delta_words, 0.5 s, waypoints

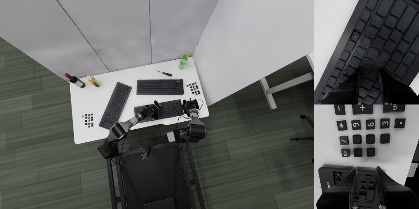R 242 1184 207, 3 100 6, 26 5 -96, 30. L -35 1204 188, 11 99 11, 66 0 -75, 31. Camera 1230, 0 98 21, 100 0 0

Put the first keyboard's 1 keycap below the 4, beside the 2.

R left 64 up 7 near 8 tipnear 3 cw 4 tipleft 2 open 1 L down 13 near 3 tipnear 1 tipleft 1 open 1
